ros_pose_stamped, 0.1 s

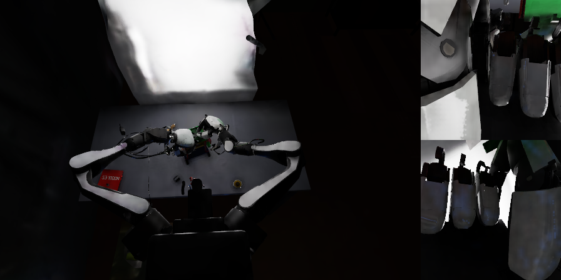R 455 -3 144, 2 97 -24, -100 2 -1, 0, tips 40 85 66, 40 60 72, 24 76 9, 40 74 -4, 55 73 -17. L 342 62 127, -57 -18 -80, 35 -94 -4, 9, tips 33 -88 69, 32 -52 72, 19 -71 12, 33 -72 -1, 47 -71 -13. Camera -169 -33 1194, 48 -3 -88, -4 -100 1
right_pose: {position: {x: 0.4550, y: -0.0032, z: 0.1445}, orientation: {x: -0.553, y: 0.563, z: 0.428, w: 0.441}}
right_gripper: {position: 0.0000}
right_thumb: {thumb_x: 0.0400, thumb_y: 0.0852, thumb_z: 0.0658}
right_index: {index_x: 0.0404, index_y: 0.0603, index_z: 0.0719}
right_middle: {middle_x: 0.0238, middle_y: 0.0758, middle_z: 0.0087}
right_ring: {ring_x: 0.0400, ring_y: 0.0744, ring_z: -0.0040}
right_little: {little_x: 0.0549, little_y: 0.0725, little_z: -0.0168}
left_pose: {position: {x: 0.3419, y: 0.0621, z: 0.1267}, orientation: {x: 0.934, y: 0.172, z: -0.311, w: 0.037}}
left_gripper: {position: 0.0089}
left_thumb: {thumb_x: 0.0334, thumb_y: -0.0877, thumb_z: 0.0694}
left_index: {index_x: 0.0320, index_y: -0.0516, index_z: 0.0719}
left_middle: {middle_x: 0.0188, middle_y: -0.0711, middle_z: 0.0116}
left_ring: {ring_x: 0.0331, ring_y: -0.0720, ring_z: -0.0010}
left_little: {little_x: 0.0472, little_y: -0.0711, little_z: -0.0134}

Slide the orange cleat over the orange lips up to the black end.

right_pose: {position: {x: 0.4396, y: -0.0078, z: 0.1191}, orientation: {x: -0.566, y: 0.576, z: 0.430, w: 0.404}}
right_thumb: {thumb_x: 0.0401, thumb_y: 0.0854, thumb_z: 0.0658}
right_index: {index_x: 0.0404, index_y: 0.0605, index_z: 0.0718}
right_middle: {middle_x: 0.0238, middle_y: 0.0758, middle_z: 0.0088}
left_pose: {position: {x: 0.3480, y: 0.0648, z: 0.1266}, orientation: {x: 0.933, y: 0.172, z: -0.315, w: 0.037}}
left_gripper: {position: 0.0000}
left_thumb: {thumb_x: 0.0335, thumb_y: -0.0879, thumb_z: 0.0695}
left_index: {index_x: 0.0320, index_y: -0.0514, index_z: 0.0719}
